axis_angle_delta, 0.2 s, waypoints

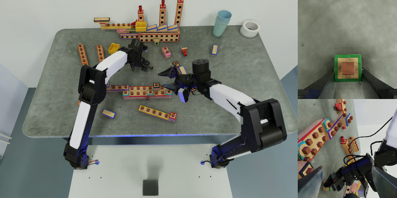R 330 -63 167, 27 90 -35, 21 30 93, 65. L 537 33 16, 42 -26 -87, -54 -84 0, 31. Camera -125 -9 823, 48 1 -88, -1 -100 -1

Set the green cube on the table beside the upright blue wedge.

right position: 0.0 -0.1 0.0; rotation: -0.04 -0.22 -0.97 0.2; gripper: 6.6
left position: -2.0 1.0 5.0; rotation: -1.00 0.08 0.02 0.7; gripper: 0.0
